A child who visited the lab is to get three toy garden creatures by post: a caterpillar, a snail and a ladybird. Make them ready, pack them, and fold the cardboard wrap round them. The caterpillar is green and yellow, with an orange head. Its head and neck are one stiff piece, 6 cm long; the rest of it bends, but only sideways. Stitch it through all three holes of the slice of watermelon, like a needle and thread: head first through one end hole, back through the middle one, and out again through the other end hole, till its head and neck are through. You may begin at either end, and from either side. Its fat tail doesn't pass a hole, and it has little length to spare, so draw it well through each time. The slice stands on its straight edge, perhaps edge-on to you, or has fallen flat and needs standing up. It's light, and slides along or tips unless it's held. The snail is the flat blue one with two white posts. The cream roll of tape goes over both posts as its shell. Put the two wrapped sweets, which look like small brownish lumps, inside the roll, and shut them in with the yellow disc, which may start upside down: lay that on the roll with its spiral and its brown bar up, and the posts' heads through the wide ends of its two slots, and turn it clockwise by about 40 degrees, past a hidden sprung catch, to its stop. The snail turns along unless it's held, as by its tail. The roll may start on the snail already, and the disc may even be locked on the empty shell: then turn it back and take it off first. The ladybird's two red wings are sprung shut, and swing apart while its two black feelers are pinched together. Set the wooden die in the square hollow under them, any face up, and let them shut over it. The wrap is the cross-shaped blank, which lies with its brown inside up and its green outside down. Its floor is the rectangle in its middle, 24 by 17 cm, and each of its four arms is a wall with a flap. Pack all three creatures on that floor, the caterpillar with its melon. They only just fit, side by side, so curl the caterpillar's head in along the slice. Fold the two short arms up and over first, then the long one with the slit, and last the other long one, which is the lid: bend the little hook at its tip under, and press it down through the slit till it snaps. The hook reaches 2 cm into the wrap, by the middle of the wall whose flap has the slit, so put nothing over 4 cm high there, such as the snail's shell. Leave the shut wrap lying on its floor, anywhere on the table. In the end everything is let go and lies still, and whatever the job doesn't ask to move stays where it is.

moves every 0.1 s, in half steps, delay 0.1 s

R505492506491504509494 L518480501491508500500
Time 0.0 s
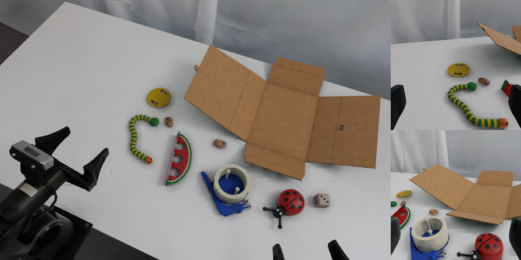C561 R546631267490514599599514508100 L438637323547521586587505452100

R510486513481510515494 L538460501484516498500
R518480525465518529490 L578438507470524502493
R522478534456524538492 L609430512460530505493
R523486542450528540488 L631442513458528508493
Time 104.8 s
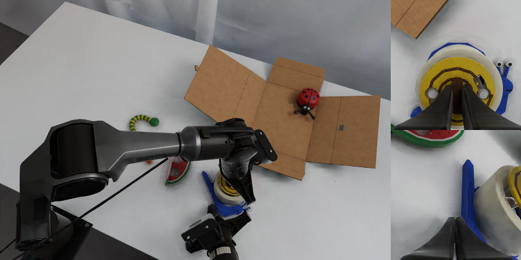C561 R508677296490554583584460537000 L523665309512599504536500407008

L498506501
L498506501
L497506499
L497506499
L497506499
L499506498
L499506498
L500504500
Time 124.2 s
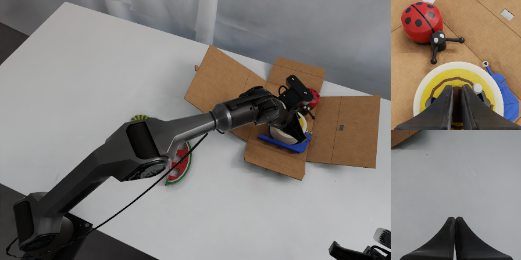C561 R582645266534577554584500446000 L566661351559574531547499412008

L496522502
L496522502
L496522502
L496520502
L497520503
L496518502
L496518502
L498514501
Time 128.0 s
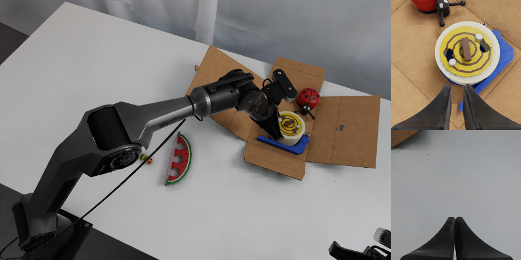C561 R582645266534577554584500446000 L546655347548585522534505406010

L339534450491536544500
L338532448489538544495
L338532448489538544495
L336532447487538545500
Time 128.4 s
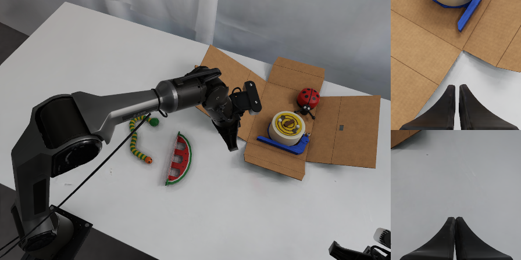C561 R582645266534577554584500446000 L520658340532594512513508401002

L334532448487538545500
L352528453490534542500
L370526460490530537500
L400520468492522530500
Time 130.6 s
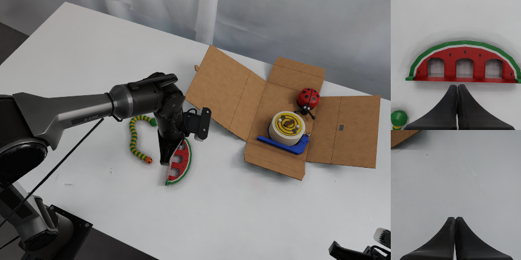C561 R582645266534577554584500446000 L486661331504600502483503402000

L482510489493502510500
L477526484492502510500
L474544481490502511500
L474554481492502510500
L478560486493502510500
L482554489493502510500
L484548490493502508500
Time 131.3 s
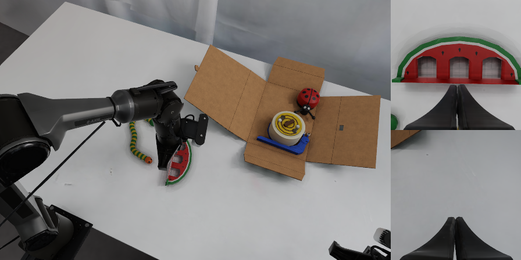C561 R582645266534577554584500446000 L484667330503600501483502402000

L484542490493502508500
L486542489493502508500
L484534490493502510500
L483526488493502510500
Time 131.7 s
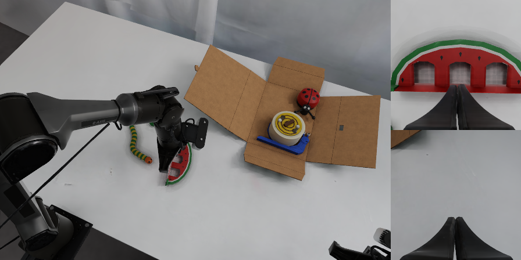C561 R582645266534577554584500446000 L484671330503600501483502402000

L474522490493502510500
L465520491493502510500
L459520492493502508500
L458518495493502508500
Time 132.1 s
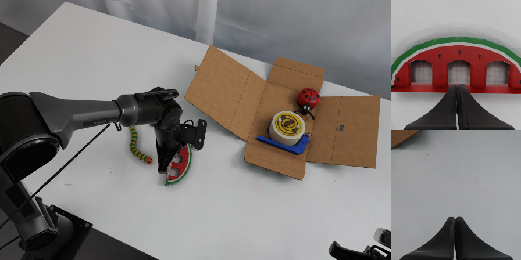C561 R582645266534577554584500446000 L483672330502600501483501402000

L457520493493502508500
L457524493493502508500
L467520491494502507500
L472516491496502506500
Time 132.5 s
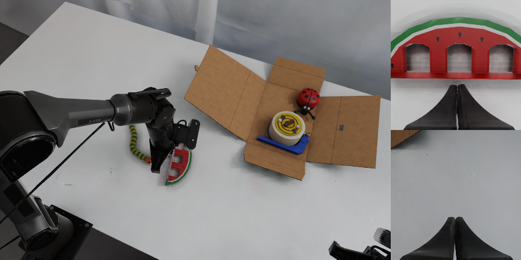C561 R582645266534577554584500446000 L478674331501600500482500402000

L474516492496502506500
L473518493494502507500
L473520493494502507500
L473520493494502505500
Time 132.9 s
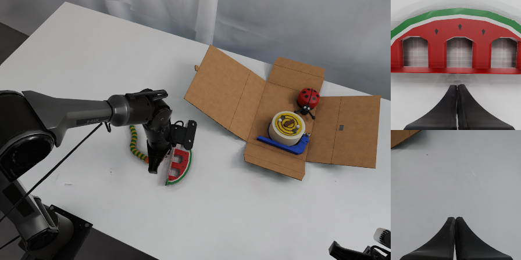C561 R582645266534577554584500446000 L477675331501600501483501402000

L472522491494502505500
L475518489494502507500
L480514489494502507500
L483512488494502507500
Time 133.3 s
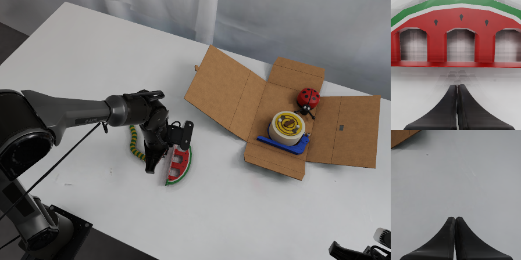C561 R582645266534577554584500446000 L475677331501600501482501402000

L483512488494502507500
L483510488494502507500
L483510486494502505500
L483512486492502506500
L483510488493502508500
L483510488494502507500
L485510487494500507500
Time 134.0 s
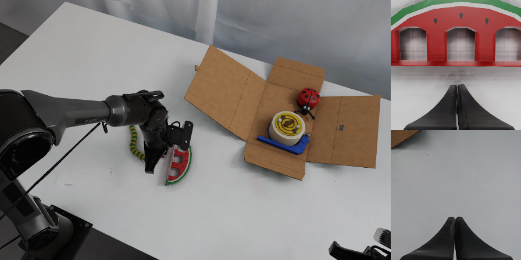C561 R582645266534577554584500446000 L475677332501600501482501402000

L485510487494500505500
L485510487494500505500
L485510487492502506500
L485510487493502508500
L483510488493500508500
L494490483494500507500
L507470481494502505500
L520462480494502505500
L528464479494502505500
L525482478493500508500
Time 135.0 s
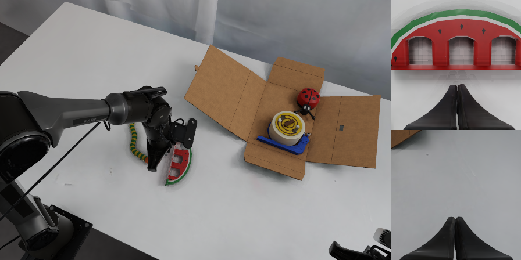C561 R582645266534577554584500446000 L478672331502600502481502402000

L519498478493500508500
L511508482493498508500
L500520485493498508500
L493526485491500509500
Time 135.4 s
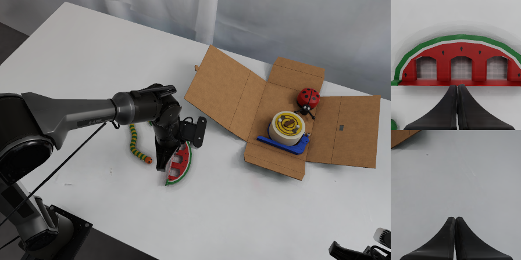C561 R582645266534577554584500446000 L483669330503600502481502402000

L492526486493500508500
L490528487493500508500
L490530487493500508500
L489530485493500508500
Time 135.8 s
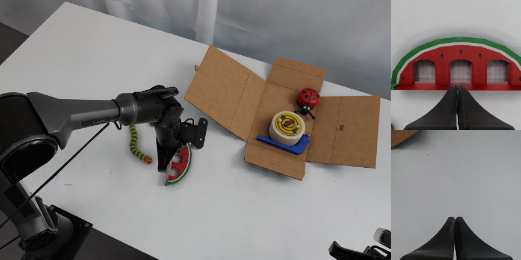C561 R582645266534577554584500446000 L484671330502600502481502402000

L486528484493500508500
L486524484493500508500
L486520484493500508500
L484520483491500509500
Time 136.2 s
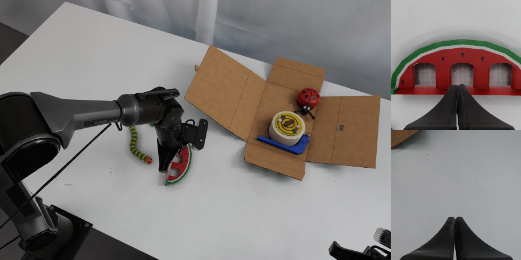C561 R582645266534577554584500446000 L484672330503600502481502402000

L484520483491500509500
L484520483491500509500
L484520483491500509500
L484518483491500509500
L486516484493500508500
L487516486494500507500
L487516486493500508500
L487516486493500508500
L487516486494500507500
L487516486494500507500
L487516486493500508500
L487516486493500508500
L487516486494500507500
L487516486494500507500
L487516486493500508500
L478516490493500508500
L468518492494498507500
L464520492493500508500
L457522493493500508500
L455524494493500508500
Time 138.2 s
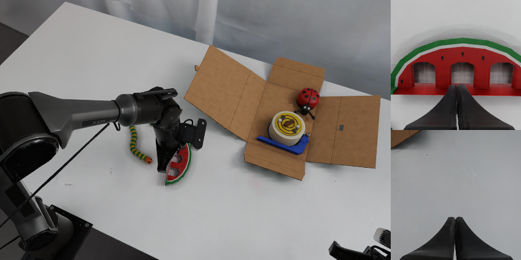C561 R582645266534577554584500446000 L483672331503600502481502402000

L455528492493500510500
L461530491494500507500
L470528492496502506500
L482518499
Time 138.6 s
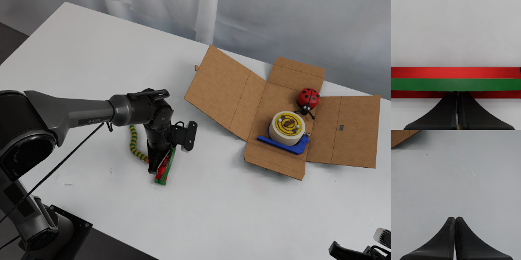C561 R582645266534577554584500446000 L476676330499600499482498402000

L486514502
L484516503
L484516503
L487512501
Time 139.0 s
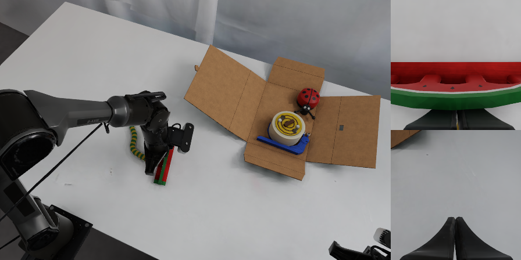C561 R582645266534577554584500446000 L474677330499600499482498402000

L492508501
L494506501
L494506501
L496506500
L496506500
L495504498
L495504498
L493504499
L493504499
L495504498
L496504500
L496504500
L496504500
L496504500
R489484529507492501514 L490488502
R477468556516486502506 L485470505500500500500
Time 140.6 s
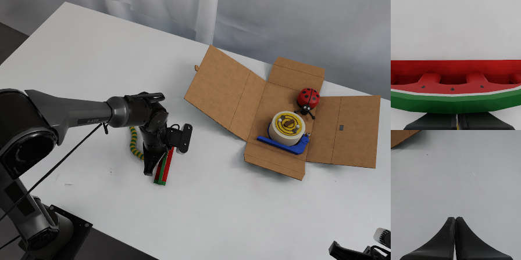C561 R582644267534576555584501446004 L473678330499600499482498402000

R460450597528476503500 L467448510501494497500
R448446622534472507500 L455430516503488497500
R433446633536470512506 L431434536508466494500
R424448633535470515506 L412446548509448491500
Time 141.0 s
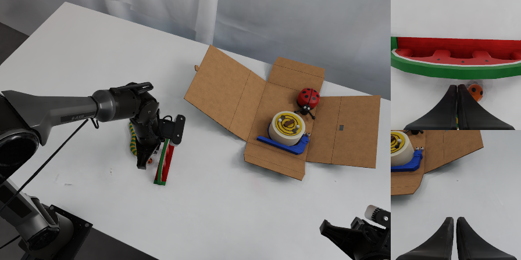C561 R574636284522567571591511461005 L468670334502600501489501401000

R413452629533472514507 L397456553513434490500
R408456627530474513505 L391460551515428489500
R400462620528478514506 L391460545517426488500
R394464616529480515500 L391460540518426487500
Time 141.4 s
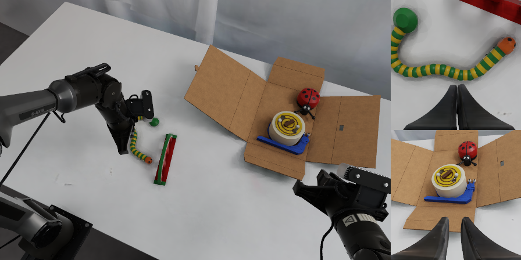C561 R561630302507557582595521477012 L452664341505600508523506403000

R386472606526484519506 L389462532521426488500
R379478601523488518500 L388464524521426488500
R371492589520492515506 L388466515521426488500
R370502581518496510500 L388466509521428488500
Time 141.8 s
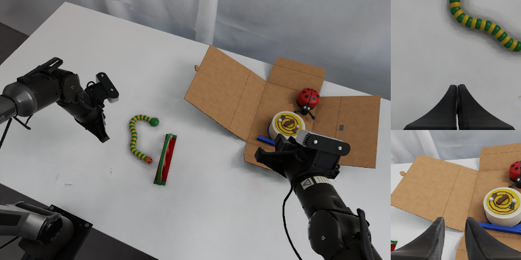C561 R538626322491543590593535493021 L431658347505597522565514426000

R369518564514500507506 L389466497522428490500
R365528552511502504500 L388468491523428492500
R363542531509504500506 L391470483523426492500
R364554515505506496500 L393470478525426491500
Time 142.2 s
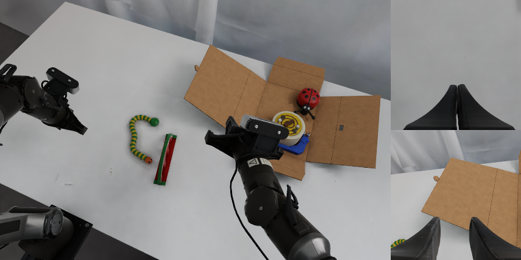C561 R517629331488537592592539496027 L414654346499595532588516455000

R371568492502510490500 L397470467525428493500
R377576476501512487500 L399472462525428493500
R388584456499512483500 L405474455526428495500
R397588441499514478500 L407476450527428497500
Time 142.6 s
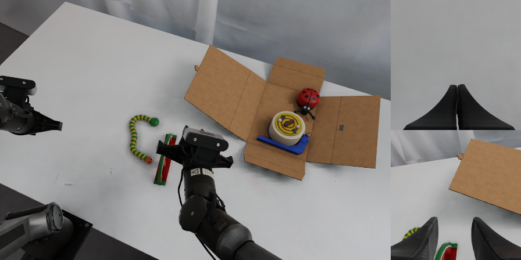C561 R494640329493537593593535493030 L397650340487590541599515497000

R411590424499514474500 L415476442529428496500
R423592412498514470500 L417478438530428498500
R444580414498512470500 L424478433530428499500
R459568420498510472500 L429478429530428499500
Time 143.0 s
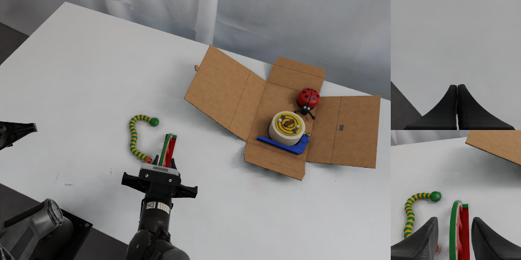C561 R476657315505538592597521486030 L381648328469584545589510544000

R477548438501508478500 L443482436527438501500
R487534456501506482500 L455484444523448503500
R494522472501504487500 L469486459519462503500
R498516481502504490500 L478488470515470504500
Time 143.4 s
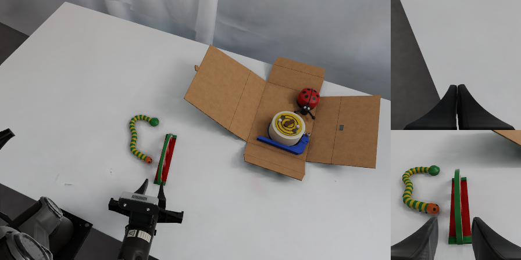C561 R473663307511538592598512483030 L374646318456579542573504568000

R499512487501502493500 L485490481511480504500
R496508486501498493500 L488490488510486502500
R494508487500496496500 L490490493506492504500
R492508488500496496500 L495490498506496504500
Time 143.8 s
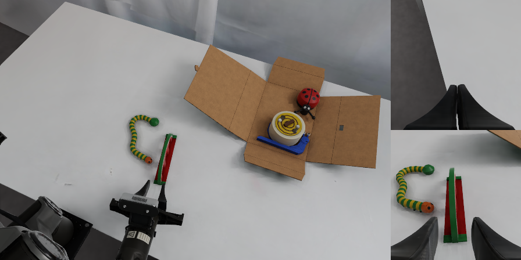C561 R474663307515537592597511480030 L371646315451577540564502577000

R492508488502496495500 L498492501
R492508488500496496500 L499492503
R492506488500496496500 L499492503
R492508488500496496500 L499492503
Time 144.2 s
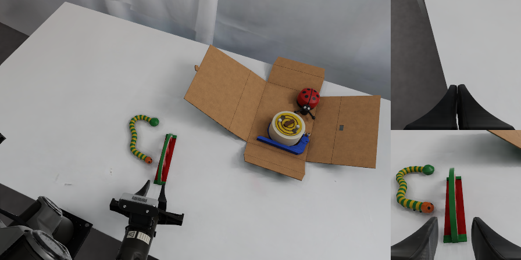C561 R474663307515537592597511480030 L371646314450577540564501577000

R492508488500496496500 L499492503
R492506488500496496500 L499492503
R492506488500496496500 L499494503
R492508488500496496500 L499496503
R492508488500496496500
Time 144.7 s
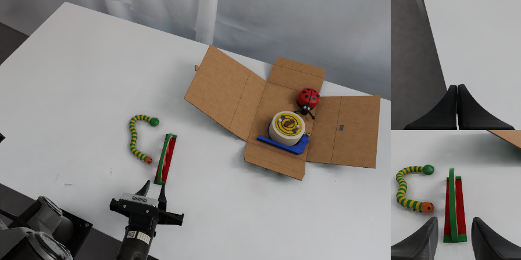C561 R474663307515537592597511480030 L371645315449576541564501577000

R492506488500496496500
R492508488500496496500
R493534499500496489500
R494560511499496483500
R496570526499496478500
R499566536501496478500
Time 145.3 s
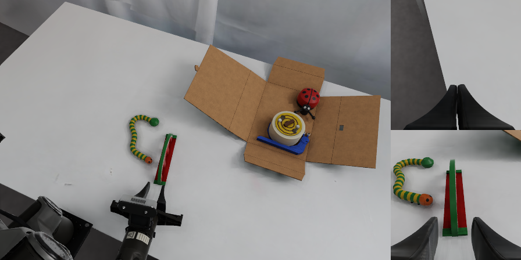C561 R473669307516537591598507480030 L371645315449576541564501577000

R504542544502498486500
R503534540501496488500
R500500500500500500500
R500500500500500500500
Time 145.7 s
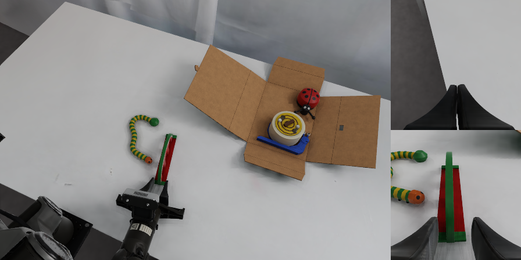C561 R475674313519537591598503479030 L371645315449576541563501577000

R501502493
R502502495
R500502496
R500502496
R501506497
R499510503500496496500
R500512504499496494500
R498516505501494493500
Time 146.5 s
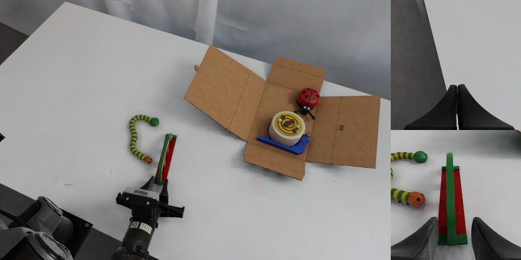C561 R475674313519537591598503479030 L371645315449576541563501577000

R498516510500494491500
R496516511500494491500
R495512509499494494500
R497510503500496496500
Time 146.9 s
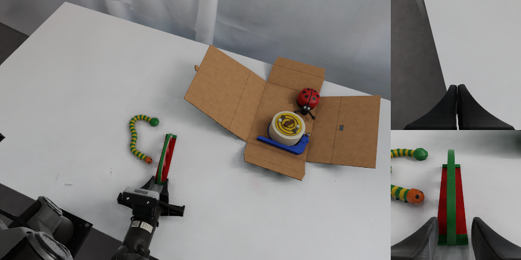C561 R475675314518537591598501480030 L371645315449576541563501577000

R496508502
R496506502
R498504501
R498504501
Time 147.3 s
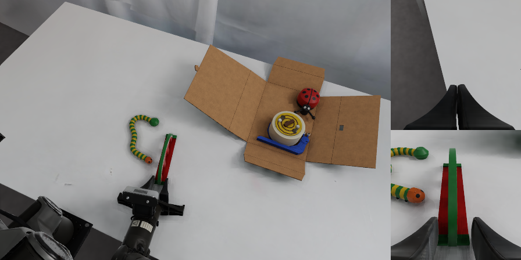C561 R475676314518537591598501480030 L371645315449576541563501577000

R498506501
R498504501
R498504501
R498506501
R498506501
R498504501
R498504501
R498504501
R498506501
R498504501500496496470
R498504501500496496470
R498504501500496496485
R500504500500498496494
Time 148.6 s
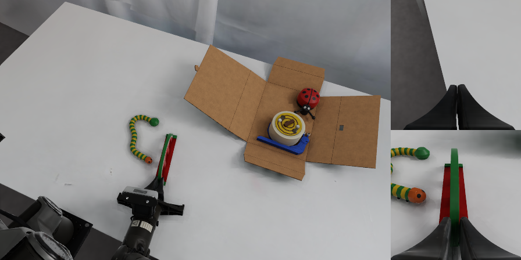C561 R474676315518536591598501481008 L371645315449576541563501577000

R500506500500498496494
R500504500501498497493
R500504500
R500504500
R500504500
R500504500
R500504500
R502504499
R502504499
